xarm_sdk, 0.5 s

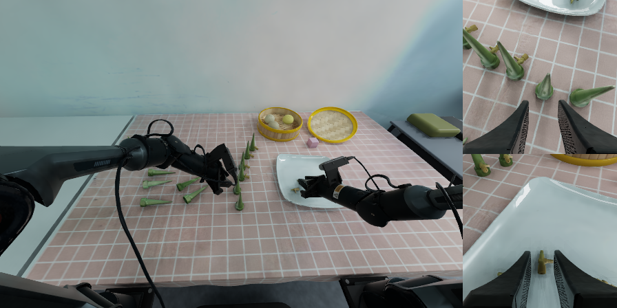R 318 -227 43, 75 25 -61, 33 -94 1, 22. L 303 53 89, 15 -59 -79, -97 -25 0, 29. Camera 10 49 515, 69 -3 -72, -4 -100 0
right.set_servo_cartesian([318.5, -227.1, 42.7, 179.0, -52.1, 20.1])
right.set_gripper_position(192)
left.set_servo_cartesian([302.7, 53.4, 88.9, -180.0, -37.6, -75.5])
left.set_gripper_position(248)

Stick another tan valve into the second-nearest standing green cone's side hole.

right.set_servo_cartesian([318.0, -227.2, 31.3, 179.5, -49.8, 19.7])
right.set_gripper_position(194)
left.set_servo_cartesian([306.3, 37.1, 82.1, -180.5, -37.5, -78.0])
left.set_gripper_position(252)
